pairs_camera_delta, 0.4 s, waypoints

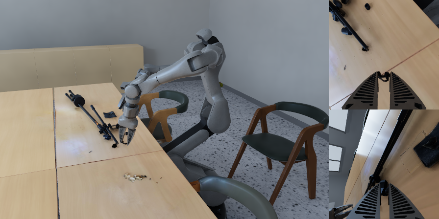R -319 -21 2146, -46 76 -46, 11 56 82, 21. L -219 178 1662, -20 84 50, 94 31 -13, 32. Base. Camera 831, 0 -94 -34

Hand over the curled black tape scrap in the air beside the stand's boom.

R: position x=+54 y=+29 z=-120 rotation rx=-2.8 ry=-13.3 rz=+8.0 grip=+1 | L: position x=-11 y=-60 z=+85 rotation rx=+8.0 ry=-1.8 rz=+9.6 grip=-3 | base forward=+0 left=+0 turn_left=+0.0
